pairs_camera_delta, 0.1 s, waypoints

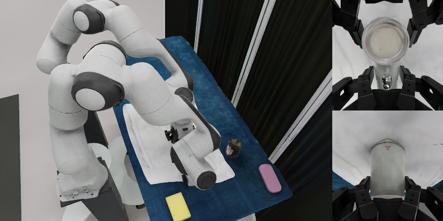R 75 181 1100, -17 -13 98, -97 18 -14, 59. L 60 136 1140, -1 58 81, -97 18 -14, 47. Camera 1055, 0 -61 -79

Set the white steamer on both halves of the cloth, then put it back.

R: position x=+0 y=-10 z=-20 rotation rx=-1.1 ry=+0.7 rz=+0.1 grip=-40 | L: position x=-1 y=-10 z=-20 rotation rx=-2.2 ry=+0.9 rz=-0.1 grip=-40
